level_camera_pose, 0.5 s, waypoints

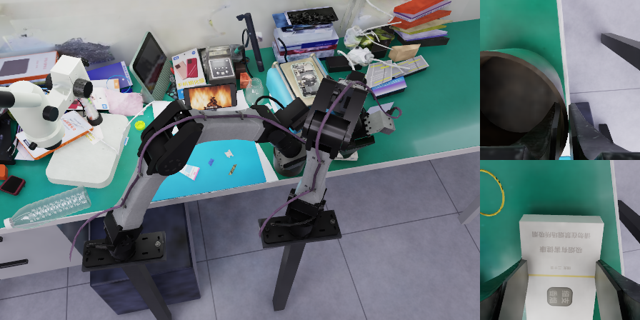R 314 1001 726, 42 91 -1, -2 0 -100, 50. L 153 977 643, 54 84 8, 10 3 -99, 6. Camera 1037, 0 83 56, 100 0 0
R578750431542591499498500400050 L538744411554584508510503401006

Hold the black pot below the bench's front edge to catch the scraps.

R579746432543590500498501400043 L538739411554584508510503401000
